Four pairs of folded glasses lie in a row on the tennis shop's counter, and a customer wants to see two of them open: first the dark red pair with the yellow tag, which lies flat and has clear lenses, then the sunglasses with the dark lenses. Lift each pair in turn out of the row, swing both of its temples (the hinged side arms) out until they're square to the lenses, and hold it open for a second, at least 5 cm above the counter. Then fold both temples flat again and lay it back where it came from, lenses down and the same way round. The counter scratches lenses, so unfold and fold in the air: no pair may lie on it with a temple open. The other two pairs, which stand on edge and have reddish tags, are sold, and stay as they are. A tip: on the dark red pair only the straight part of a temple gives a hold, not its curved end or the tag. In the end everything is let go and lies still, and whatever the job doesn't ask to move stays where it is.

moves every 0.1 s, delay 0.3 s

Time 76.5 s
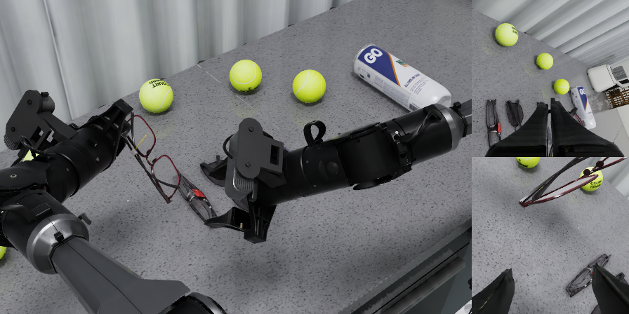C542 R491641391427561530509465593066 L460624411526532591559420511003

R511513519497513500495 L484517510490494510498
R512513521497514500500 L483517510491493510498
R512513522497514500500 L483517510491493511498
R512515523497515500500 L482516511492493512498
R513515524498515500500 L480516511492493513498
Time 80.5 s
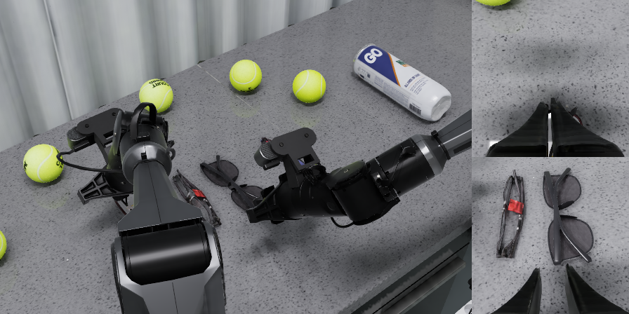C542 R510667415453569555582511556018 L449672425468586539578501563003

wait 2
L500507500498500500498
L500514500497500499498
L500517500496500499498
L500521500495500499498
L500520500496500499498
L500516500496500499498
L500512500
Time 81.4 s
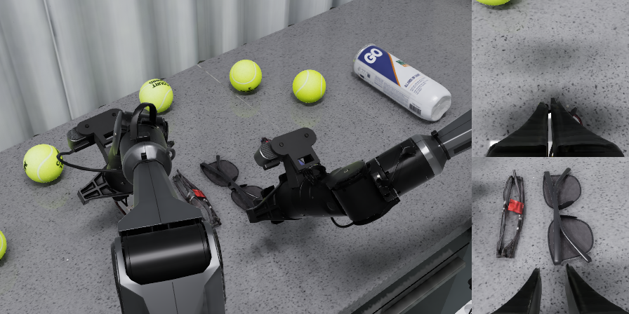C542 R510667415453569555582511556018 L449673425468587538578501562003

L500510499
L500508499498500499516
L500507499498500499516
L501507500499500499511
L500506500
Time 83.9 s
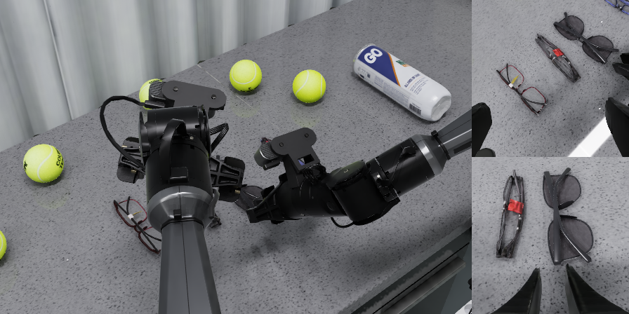C542 R510667415453569555582511556018 L482635396493580560597518487099

L509503506499503497500
L508503507500502496500
L508503507500501496500
L507503507500501496500
L505503507
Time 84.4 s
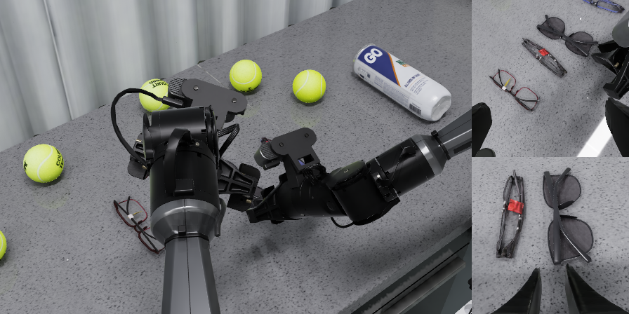C542 R510667415453569555582511556018 L486632392497579561595521477099

L503503506
L502503505
L500502503
hold
hold
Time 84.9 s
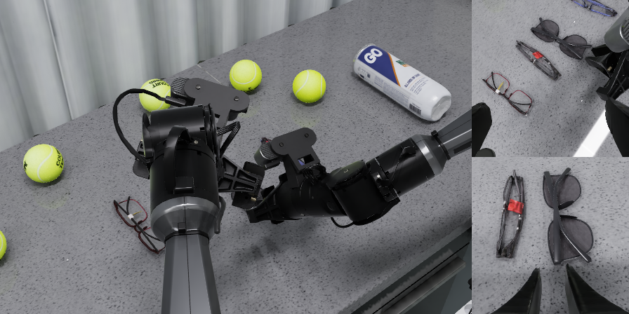C542 R510667415453569555582511556018 L487632393500579561595518476099

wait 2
R496503506500500501500
R493506512499500502500
R490508514
R491508508
R492507505499498502500
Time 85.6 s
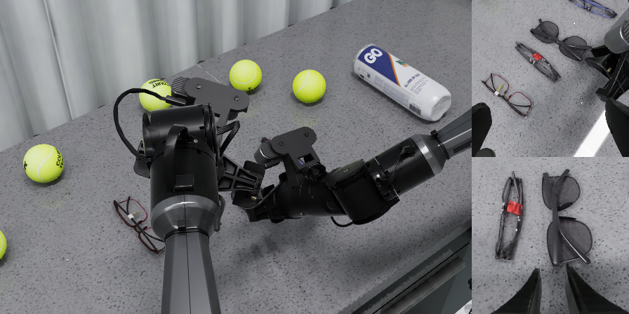C542 R509668416453569556582511556018 L488633394501579561595518476099

R492506504499498502500
R492506505
R492506505
R493506505499498502500
R493505504
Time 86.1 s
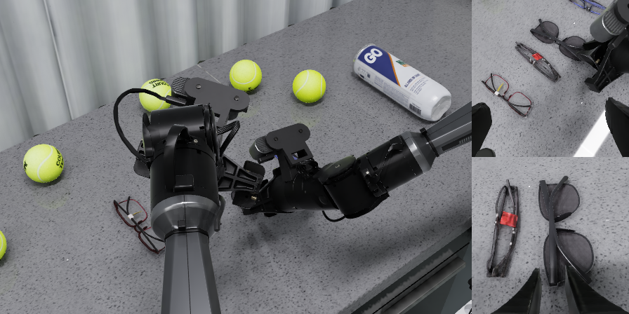C542 R507670421452568555582513556018 L488633394501579561595518476099

R494504503
R495503501
R497503499
R498502498
R498502498
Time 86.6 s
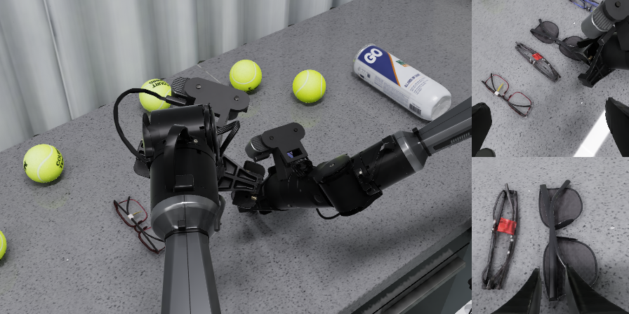C542 R505671423450567555581514557018 L488633394501579561595518476099

R498501498
R498501498
R498501499
hold
hold
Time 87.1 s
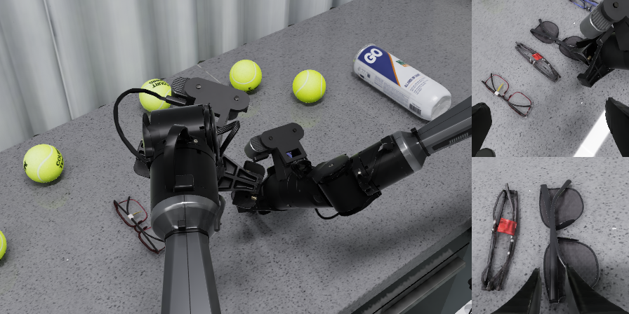C542 R505672423450567555581514557018 L488633394501579561595518476099

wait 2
R500503499
R500506499500500499500
R500508499500500498500
R500509499
R500509499500500497500
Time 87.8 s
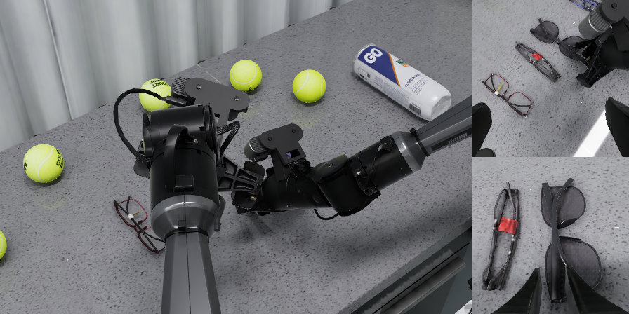C542 R504672423450567554581515557018 L488633394501579561595518476099

R500510499500500497500
R500506499
R500503499
hold
hold
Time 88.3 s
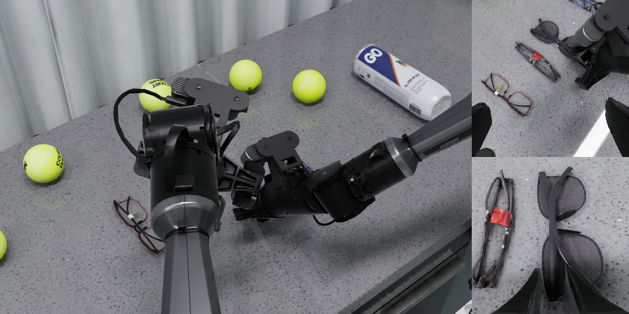C542 R504676423452569554581512557018 L488633394501579561595518476099

hold
R500498499
R500498499
R500498499500500500482
R500498499501500500482
R500498500501500500493
R500498500501500500493
R500498501501500500493
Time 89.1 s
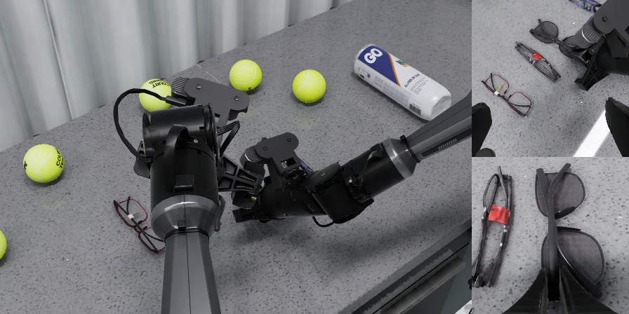C542 R504677423453570554582512557008 L488633394501579561595518476099

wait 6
R500498500497500501493
R499497499494499502493
R498493499490499504493
R497490499487500506493
R496488499486500507493
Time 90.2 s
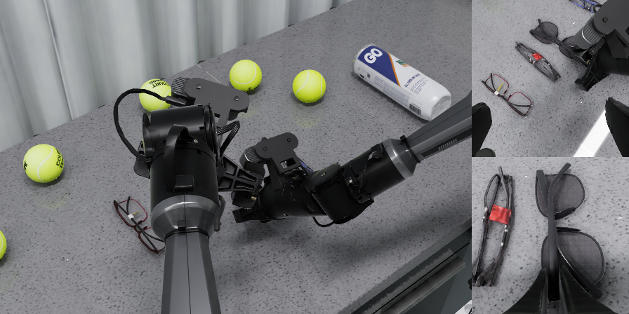C542 R505677423453570554581511557008 L488633394501579561595518476099

R495488497485499507493
R494487497485499508493
R492486496485499509493
R491485496485499510493
R489484496485499510493
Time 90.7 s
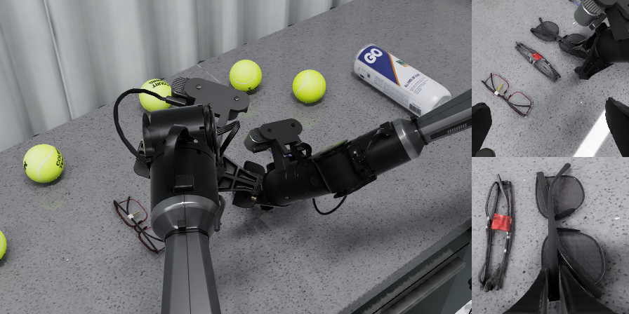C542 R505673424451575545582522553008 L488633394501579561595518476099

R488479498482500513493
R486474500479501515493
R485470502477503518493
R484468504477504519493
R484468507477506521493
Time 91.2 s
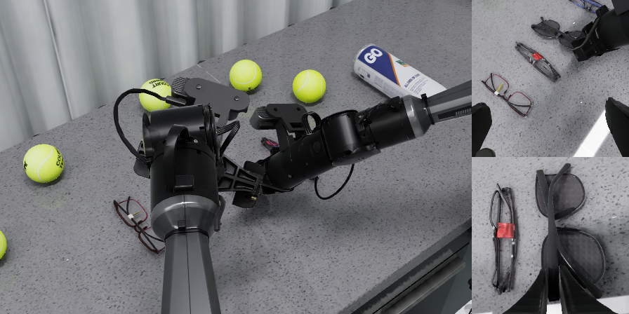C542 R505670425448578535582534546008 L488633394501579561595518476099

R484467510478507522493
R485469512478509522493
R486471514479511522493
R489473516479514523493
R491475517480515522493
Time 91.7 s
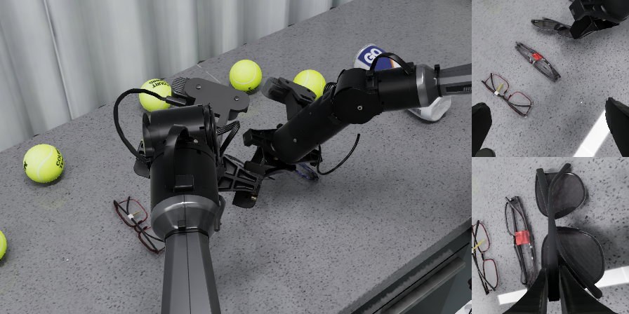C542 R505663428440579513579556524008 L488633394501579561595518476099

R494479518481516522493
R496481519481517522493
R497482518484515521493
R499482517486514520493
R499471512492505521493
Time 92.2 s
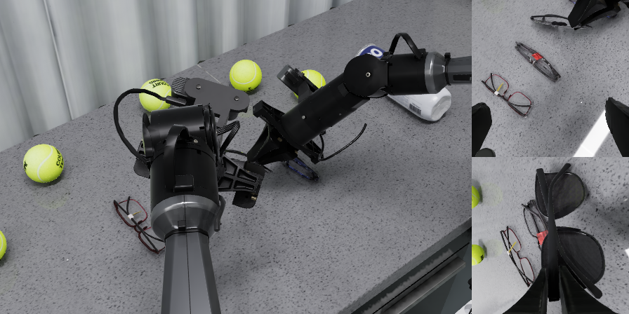C542 R505659431428569500569572498008 L488633394501579561595518476099

R500460506497497521493
R504456496500491522493
R508457486501488521493
R512464478500488521493
R515469473499488520493
